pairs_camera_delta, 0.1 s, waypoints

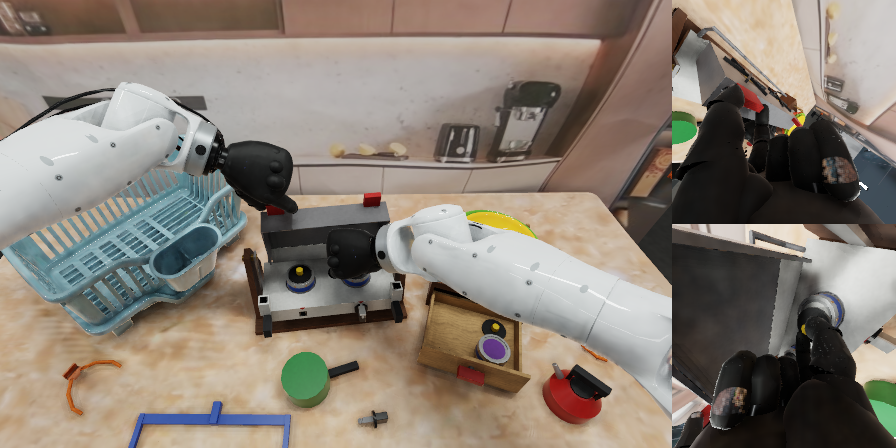R 36 87 718, 14 45 88, 95 20 -25, 11, tips 2 -141 180, -3 -158 180, -10 -140 106, 3 -137 95, 18 -130 87. L -107 -33 634, 0 59 81, 99 -9 7, 27, tips -5 135 182, -4 174 179, -15 141 92, 4 140 85, 17 139 82. Camera 692, -1 -70 -71

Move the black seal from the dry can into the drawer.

R: position x=-4 y=-4 z=-18 rotation rx=+0.4 ry=-0.3 rz=+0.0 grip=-3 thumb thumb_x=+0 thumb_y=+0 thumb_z=+0 index index_x=+0 index_y=+0 index_z=+0 | L: position x=+0 y=+1 z=+0 rotation rx=+0.8 ry=-0.1 rz=-0.1 grip=-27 thumb thumb_x=-1 thumb_y=+1 thumb_z=+0 index index_x=+0 index_y=+0 index_z=+0
